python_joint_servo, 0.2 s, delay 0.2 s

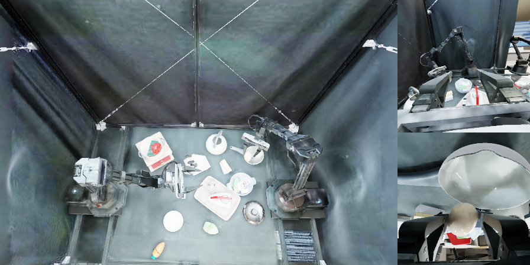R joints -72 17 24 29 81 36, 222 -283 63, -57 30 -76, -50 -87 3, 41. L joints 7 9 47 2 -69 0, 47 -16 236, 8 -98 21, -100 -8 -1, 60. Camera -228 -13 1246, 45 0 -89, 1 -100 0
right.servo_j([-1.261, 0.293, 0.421, 0.501, 1.407, 0.634])
right.gripper.move(0.041)
left.servo_j([0.121, 0.163, 0.819, 0.030, -1.201, -0.007])
left.gripper.move(0.060)

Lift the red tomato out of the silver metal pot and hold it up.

right.servo_j([-1.312, 0.325, 0.391, 0.433, 1.459, 0.507])
right.gripper.move(0.022)
left.gripper.move(0.061)
